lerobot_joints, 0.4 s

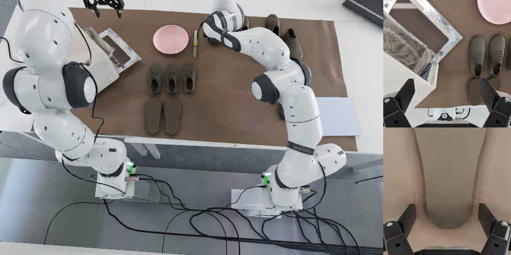R joints 24 55 2 -56 -5 119 17, 736 -57 21, 13 3 -99, 20 -98 0, 82. L joints -4 2 1 -90 -2 89 1, 555 409 332, -8 -3 -100, 0 -100 3, 88. Camera -180 20 1085, 33 2 -94, 6 -100 0
{"right_j1.pos": 23.7, "right_j2.pos": 54.7, "right_j3.pos": 2.2, "right_j4.pos": -55.5, "right_j5.pos": -4.6, "right_j6.pos": 118.8, "right_j7.pos": 17.1, "right_grip.pos": 93, "left_j1.pos": -3.9, "left_j2.pos": 2.3, "left_j3.pos": 0.5, "left_j4.pos": -89.7, "left_j5.pos": -2.3, "left_j6.pos": 88.7, "left_j7.pos": 0.7, "left_grip.pos": 100}

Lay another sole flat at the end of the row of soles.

{"right_j1.pos": 23.7, "right_j2.pos": 55.1, "right_j3.pos": 2.0, "right_j4.pos": -55.7, "right_j5.pos": -4.8, "right_j6.pos": 119.6, "right_j7.pos": 17.5, "right_grip.pos": 93, "left_j1.pos": -3.9, "left_j2.pos": 2.3, "left_j3.pos": 0.5, "left_j4.pos": -89.7, "left_j5.pos": -2.3, "left_j6.pos": 88.7, "left_j7.pos": 0.7, "left_grip.pos": 100}
